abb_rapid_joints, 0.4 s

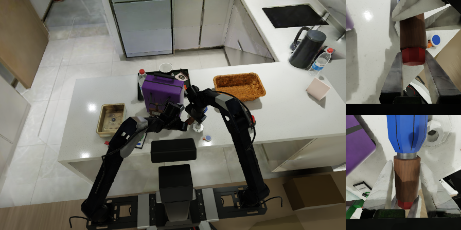R joints 26 133 -104 46 0 74, 413 -127 97, 18 13 -98, -73 -65 -22, 35. L joints -45 135 -90 2 -12 -19, 371 -84 112, 29 -63 -72, -57 -72 40, 27. Camera -155 9 1018, 55 -3 -83, -9 -100 -2
T_ROB_R: MoveAbsJ [26.1,133.0,-103.7,46.1,0.1,74.3], vmax, fine, tool0;
T_ROB_R: g_MoveTo 35.0;
T_ROB_L: MoveAbsJ [-45.3,135.3,-90.5,1.6,-12.0,-18.5], vmax, fine, tool0;
T_ROB_L: g_MoveTo 27.4;

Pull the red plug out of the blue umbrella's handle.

T_ROB_R: MoveAbsJ [26.2,133.0,-103.4,45.9,0.1,74.3], vmax, fine, tool0;
T_ROB_R: g_MoveTo 0.0;
T_ROB_L: MoveAbsJ [-45.3,130.1,-80.9,-2.6,-11.9,-18.5], vmax, fine, tool0;
T_ROB_L: g_MoveTo 0.0;
